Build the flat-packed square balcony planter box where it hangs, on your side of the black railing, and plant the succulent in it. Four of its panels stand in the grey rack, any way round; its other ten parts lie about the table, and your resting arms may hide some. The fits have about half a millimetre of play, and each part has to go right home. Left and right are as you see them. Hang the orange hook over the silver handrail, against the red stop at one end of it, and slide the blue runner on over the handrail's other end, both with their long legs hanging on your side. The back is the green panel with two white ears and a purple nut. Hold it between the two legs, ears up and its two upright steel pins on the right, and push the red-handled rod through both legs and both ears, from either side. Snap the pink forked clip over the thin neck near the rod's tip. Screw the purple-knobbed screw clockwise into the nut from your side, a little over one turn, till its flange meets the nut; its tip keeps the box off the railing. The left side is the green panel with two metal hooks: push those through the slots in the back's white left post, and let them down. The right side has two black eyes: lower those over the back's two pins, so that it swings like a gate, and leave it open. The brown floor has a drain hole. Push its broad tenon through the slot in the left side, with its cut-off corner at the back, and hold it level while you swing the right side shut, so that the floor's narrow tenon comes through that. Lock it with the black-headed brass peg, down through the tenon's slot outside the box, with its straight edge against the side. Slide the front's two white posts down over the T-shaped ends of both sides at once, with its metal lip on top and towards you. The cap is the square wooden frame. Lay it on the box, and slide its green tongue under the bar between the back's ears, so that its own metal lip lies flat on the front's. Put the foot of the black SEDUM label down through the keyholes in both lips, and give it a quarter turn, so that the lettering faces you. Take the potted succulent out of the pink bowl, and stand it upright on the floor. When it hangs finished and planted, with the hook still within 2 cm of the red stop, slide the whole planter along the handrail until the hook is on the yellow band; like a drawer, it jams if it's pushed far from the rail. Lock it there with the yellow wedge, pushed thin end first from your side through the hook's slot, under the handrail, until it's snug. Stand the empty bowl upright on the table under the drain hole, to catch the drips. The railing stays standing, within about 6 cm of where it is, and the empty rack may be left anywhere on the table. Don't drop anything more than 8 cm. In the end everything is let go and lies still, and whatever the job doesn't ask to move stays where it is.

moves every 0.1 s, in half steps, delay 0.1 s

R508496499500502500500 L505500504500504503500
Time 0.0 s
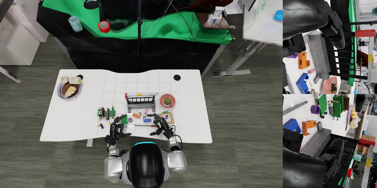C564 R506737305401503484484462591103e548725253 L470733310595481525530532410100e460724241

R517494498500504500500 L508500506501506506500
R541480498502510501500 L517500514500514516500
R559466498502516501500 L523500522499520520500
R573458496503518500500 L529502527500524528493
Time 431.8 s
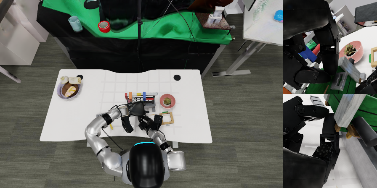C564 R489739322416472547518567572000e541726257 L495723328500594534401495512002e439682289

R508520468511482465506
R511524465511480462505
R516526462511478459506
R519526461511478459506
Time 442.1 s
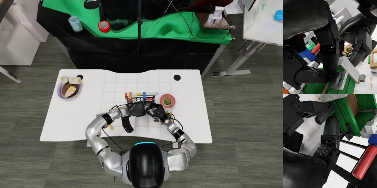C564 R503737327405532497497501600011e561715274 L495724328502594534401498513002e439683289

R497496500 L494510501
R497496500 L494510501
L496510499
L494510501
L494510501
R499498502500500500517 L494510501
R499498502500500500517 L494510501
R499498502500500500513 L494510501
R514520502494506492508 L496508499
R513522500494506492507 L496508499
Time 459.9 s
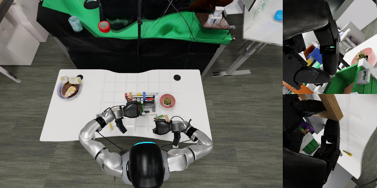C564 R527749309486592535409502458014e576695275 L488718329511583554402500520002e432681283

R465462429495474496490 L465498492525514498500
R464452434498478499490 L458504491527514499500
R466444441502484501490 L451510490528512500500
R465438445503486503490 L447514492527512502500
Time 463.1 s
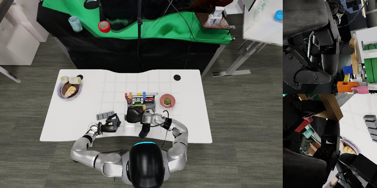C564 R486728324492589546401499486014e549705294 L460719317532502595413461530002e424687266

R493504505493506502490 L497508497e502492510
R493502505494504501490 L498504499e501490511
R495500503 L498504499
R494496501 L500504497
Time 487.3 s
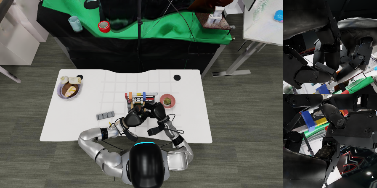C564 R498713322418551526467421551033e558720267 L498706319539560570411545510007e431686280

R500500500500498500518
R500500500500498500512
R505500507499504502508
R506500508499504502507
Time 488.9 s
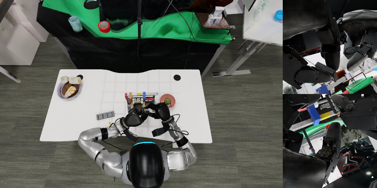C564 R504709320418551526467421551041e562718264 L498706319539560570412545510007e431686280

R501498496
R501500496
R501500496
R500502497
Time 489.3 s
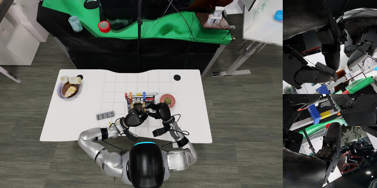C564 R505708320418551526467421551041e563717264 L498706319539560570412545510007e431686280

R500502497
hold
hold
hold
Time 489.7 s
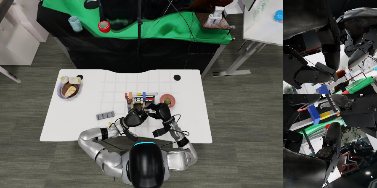C564 R505709319418551525467421551041e563717264 L498706319539560570412545510007e431686280

hold
R507504501501500496500
R515506504501502493500
R532522508500506484500
R548536511498508480500
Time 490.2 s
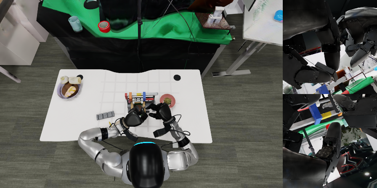C564 R506709320419553526464421550041e564717263 L498706319539560570412545510007e431686280

R540558502493508481500
R525570492490508487500
R513578485488506490500
R508580475487500487500 L503502503497500500497
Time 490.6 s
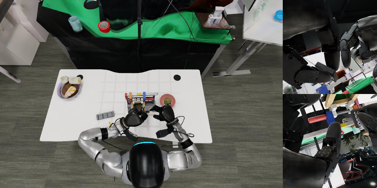C564 R513719319426562526459428556041e567715259 L498706319539560570412545510007e431686280

R504576467486494486500 L506504505493500502497
R502552473491494489500 L505504504493500502497
R502534486494500495500 L511506509485500503497
R502524494496504499500 L517510514476502504497
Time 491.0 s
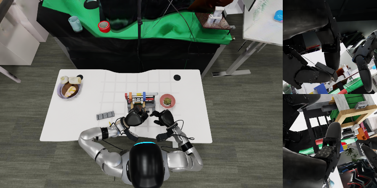C564 R514730314430569521454435560041e567715255 L499706319539562568411545509007e431685281

R503518497496504502500 L516510516465502507497
R501510498 L508510512460502511497
R498504499 L496504505459500515497
R498504499 L487500500461500519497
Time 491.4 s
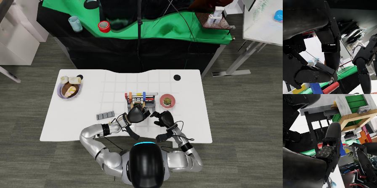C564 R514732314430569521455435561041e567715255 L502708322537576554409542502007e433682284

L478494495462502520497
L476488488462502523497
L473482483462502523497
L473478480462502523497
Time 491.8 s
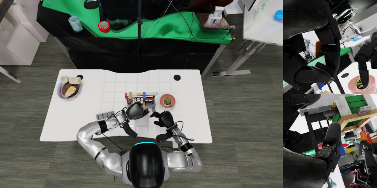C564 R514733313430568521455436562041e567715255 L498706321526590535405530495007e432675283

L478474479461504519497
L486470483460504516497
L499478494458504512497
L508486506458502509497
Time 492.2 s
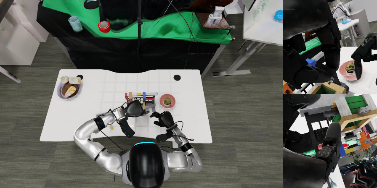C564 R514733313430569520455436562041e567715255 L496703318515598513402516493007e433669283

L504508517457500511497
L495518525461498512497
L490518521474496509497
L487516518485496508497
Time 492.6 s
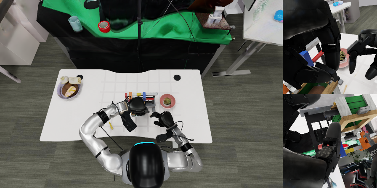C564 R514733313430569520455436562041e567715255 L497705320508599489401507493007e438669288

L485514511488498508497
L489516509489498507497
L487512510489498507497
L489512509492498506497
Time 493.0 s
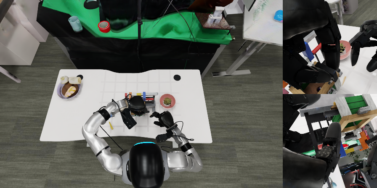C564 R514733313430569520455436562041e567715255 L495709322503598482400501492007e440670290

L494506508495498503497
L492506506495498503497
L491508505493498505497
L492506506495498503497
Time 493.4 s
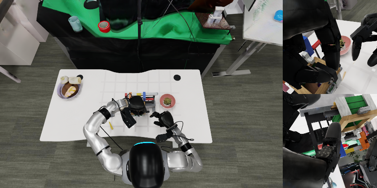C564 R514733313430569520455436562041e567715255 L494711322499598479400498493007e441671291

L495502506
L498498506
L499496504
L499496504
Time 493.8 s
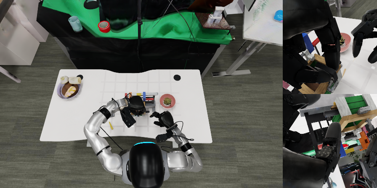C564 R514733313430569520455436562041e567715255 L493712322498597477400497493007e441672291

L499496504
L499496504
L500498503
hold
hold
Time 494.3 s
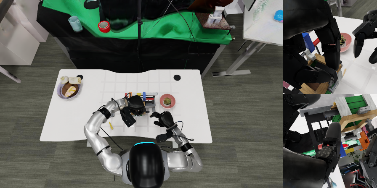C564 R514733313430569520455436562041e567715255 L493712323499597477400497492007e441672291

hold
L502504501
L502510501
L502510501
L499516502
L496520502
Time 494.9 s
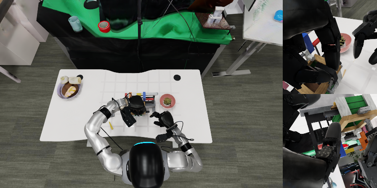C564 R514733313430569520455436562041e567715255 L493712323499597477400497492007e442672291

L497518500
L497512500
L497506500
L497506500
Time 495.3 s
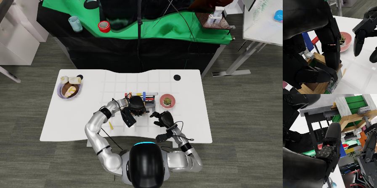C564 R514733313430569520455436562041e567715255 L493714323499597477400497492007e442673292

L497506500
L498506499
L498504499
hold
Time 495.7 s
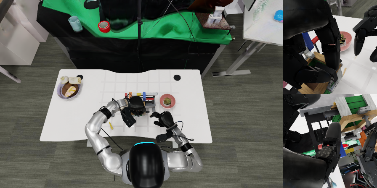C564 R514733313430569520455436562041e567715255 L493714323499597477400497492007e442673292

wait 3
L500504500
L500506500501500498496
L499510502
L498510499
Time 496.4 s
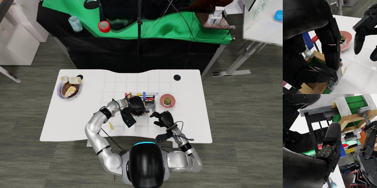C564 R514733313430569520455436562041e567715255 L493715323499597477400497492007e442674292

L500508500
L500508500
L499506502
L497506500
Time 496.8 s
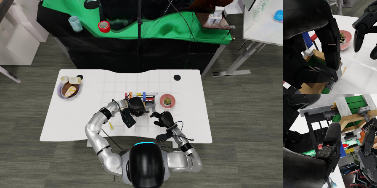C564 R514733313430569520455436562041e567715255 L493717323499597478400498492007e442674292

L497506500
L498508499
L500508500
L500508500
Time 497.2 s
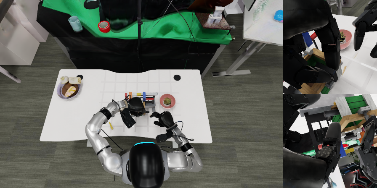C564 R514733313430569520455436562041e567715255 L493718323500598478400498492007e442675292

L500504503
hold
hold
hold
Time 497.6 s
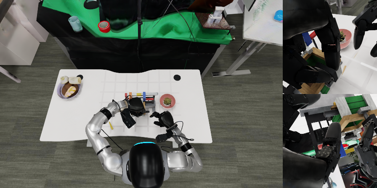C564 R514733313430569520455436562041e567715255 L493719323499597478400498492007e442676292

hold
L500504500500502500496
L500508500498504499496
L500512500
L500512500
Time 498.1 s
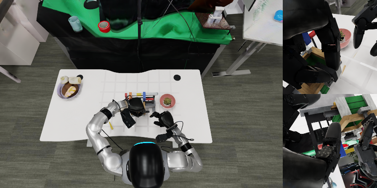C564 R514733313430569520455436562041e567715255 L493719323499597477400498493007e442676292

L500506500500490497496
L500502500498478499496
L500500500498466499496
L503500500498460499496
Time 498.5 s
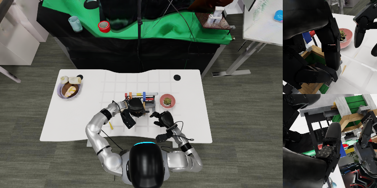C564 R514733313430569520455436562041e567715255 L493720323502597477401499487007e441676291

L503500500498458499496
L503500500498458499496
L502500501498458499496
L502500501500458497496
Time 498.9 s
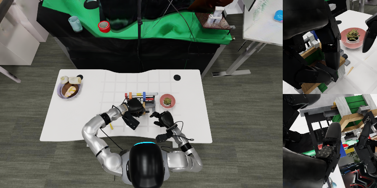C564 R514733313430569520455436562041e567715255 L492720324508597478407499464007e438676289

L502500501500458497496
L502500501500458497496
L502500501498458499496
L500500503497458497496
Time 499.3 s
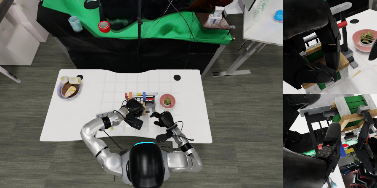C564 R514733313430569520455436562041e567715255 L492720324514597480418501443007e437676288

L500500503498460496496
L500500503500460497496
L499500502500460497496
L499500502498458499496
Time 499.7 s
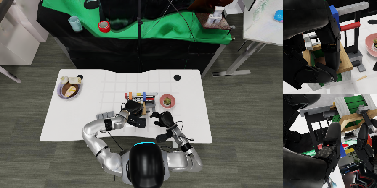C564 R514733313430569520455436562041e567715255 L492720324521596483434501425007e437678288

L499500502498458499496
L497500503498458499496
L495500503498460499496
L495500503498460499496
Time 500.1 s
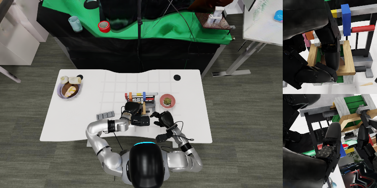C564 R514733313430569520455436562041e567715255 L492720325526596487454501411007e441682290

L495500503498460499497
L495498503498458499497
L493498502497458497497
L493500502494460498497
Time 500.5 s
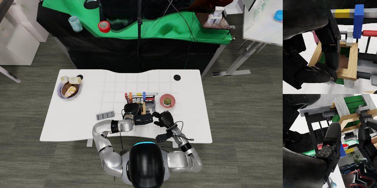C564 R514733313430569520455436562041e567715255 L491720325530595493476501403007e446689292

L493500502494462498497
L494500501494462498497
L494500501496470499497
L494506498496478499497
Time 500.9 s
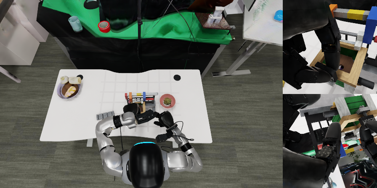C564 R514733313430569520455436562041e567715255 L490720325532595498497498400007e449687294

L498510496497488497497
L500506497498494499497
hold
hold
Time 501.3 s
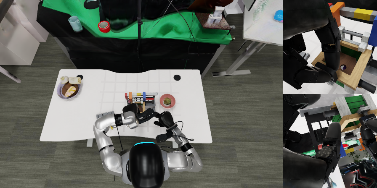C564 R514733313430569520455436562041e567715255 L490720325533594499505497400007e449680295

hold
hold
L500500500500500500517
L500500500500500500517
L500500500500500500514
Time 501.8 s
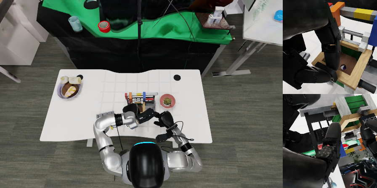C564 R514733313430569520455436562041e567715255 L490720325533595499505497400009e449680295

L500500500500502500509
L500500500500502500507
L500498500502500501506
L502498501503500500506
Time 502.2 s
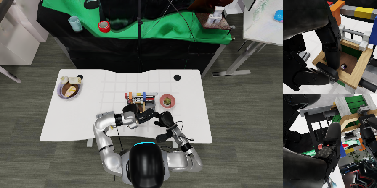C564 R514733313430569520455436562041e567715255 L490721325533595498505497400014e449680295

L500500500500500500505
L500502500498500499505
L500502500498500499505
L499500502500500500505
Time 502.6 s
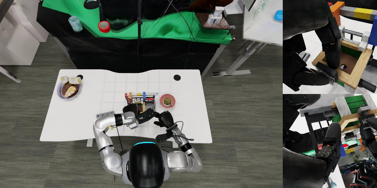C564 R514733313430569520455436562041e567715255 L490720325533595499505497400015e449679296

L499500502500500500505
hold
hold
R507502501499500494505 L499494502500504500500
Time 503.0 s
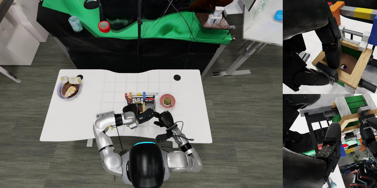C564 R514733313430569520455436562041e567715255 L490721325533595498505497400015e449679295

R515506504499500492505 L497490500500508500500
R534512510495502481509 L494476501501518498500
R548516517493502474509 L496462502503528497500e478462489
R566514527491504467513 L499454510505526491500e473458485
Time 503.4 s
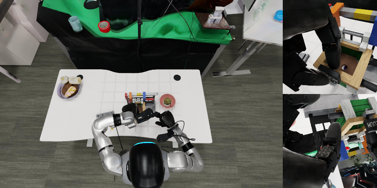C564 R517734314435574519450440563043e569713255 L489719325533594495499496400015e447678295

R575512534491506464511 L506456515507522485500
R559506526493504474509 L508476509503514487500
R556498533495506475513 L514472517507508480500
R561490543495508475512 L521466525507502472500
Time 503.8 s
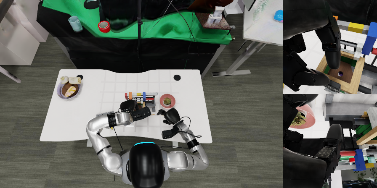C564 R529737318451586516441454566049e573708258 L488713327539592493489498401015e443673292

R561488546496508473510 L517466527509498471500
R549482557498512477514 L512466526507498472500
R537474568500514479513 L507464529507498472500
R537470578502518478511 L506458534510498469500
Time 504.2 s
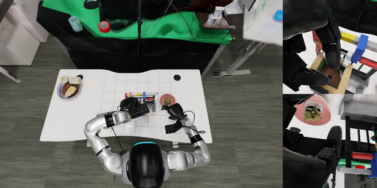C564 R537735325465592515437464569057e575705264 L490708331553585497489503401015e440673291

R530484551500514484508 L505470522508498478500
R534486549504520480511 L494460529509498474500
R537482559509526474510 L484448538510498466500
R545478561513530469513 L459442546506496461500
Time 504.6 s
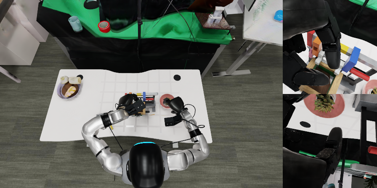C564 R541732335476595519439470574063e574704270 L489703335565576500492508401015e437673288

R552484546513530469511 L447448542500498463500
R547488531511524475509 L449460533499498470500
R552486531512524473511 L451476521489496473500
R558488530513528469510 L449488512479494472500
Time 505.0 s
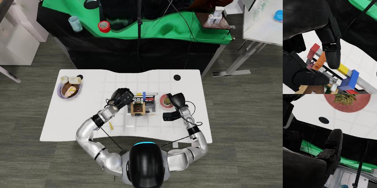C564 R547731341495597525446476580069e572704274 L480697341579562501496507400015e432673283

R559508536508532465514 L448496503472492468500
R555526541504534464512 L459502497469494466500
R516542540496522473510 L475500492474494468500
R486548535491512480508 L484498492479494472500
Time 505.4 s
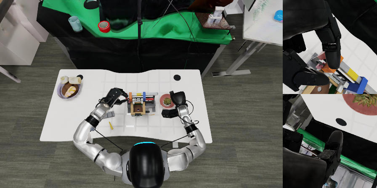C564 R554734346515595527454483587076e570705277 L471699341588548496501490400015e429673280

R465550533487504484507 L489496491483496473500
R481532523492502488506 L493494496490498481500
R475526518492498488505 L494494495486496476500
R461524519491496489505 L493496489482496469500
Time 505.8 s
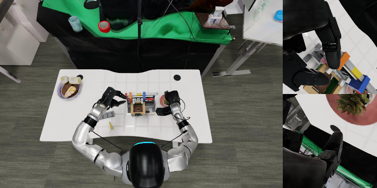C564 R548743350523596519455493589079e562707284 L468701340593537494501480402015e428675278

R461514519494494492505 L495496491486496473500
R478508513496498492505 L498494490487496471500
R488502511499498492505 L500492487484496466500
R487494513501498496505 L498494483481494458500
